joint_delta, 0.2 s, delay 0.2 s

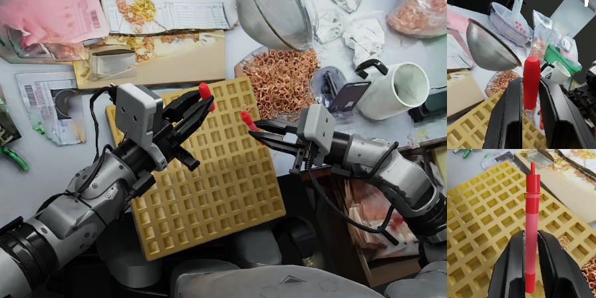R joints -19 -55 25 -32 50 38 24, 243 -42 262, 31 82 -49, 92 -39 -7, 10. L joints -33 84 -65 -36 -98 -22 -6, 273 60 332, 65 -76 -7, -59 -55 59, 13. Camera 164 206 856, 8 -31 -95, -4 -95 31

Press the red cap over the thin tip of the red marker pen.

R494491504502485493511490 L565440525498581446548487
